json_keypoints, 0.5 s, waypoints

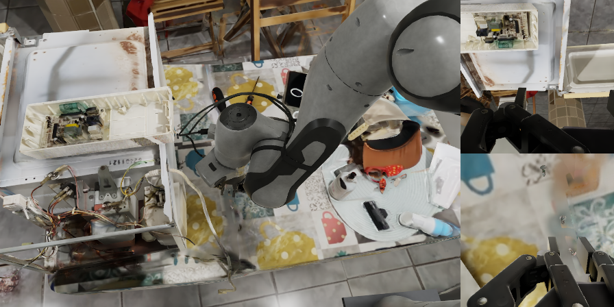R 375 -47 48, -7 3 -100, -27 -96 -1, 28. L 352 402 582, 49 -2 -87, 0 100 -2, 89. Camera 65 10 904, 45 -8 -89, -9 -100 4
{"right": {"points": [384.2, -50.2, 167.6, 381.8, -24.0, 48.0, 368.9, -70.4, 47.8]}, "left": {"points": [293.6, 404.0, 686.6, 352.5, 456.4, 581.1, 351.9, 347.8, 582.8]}}

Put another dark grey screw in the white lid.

{"right": {"points": [397.4, -55.0, 140.1, 394.7, -29.5, 20.5, 382.0, -75.4, 20.5]}, "left": {"points": [293.5, 404.0, 686.6, 352.5, 456.4, 581.1, 351.9, 347.7, 582.8]}}
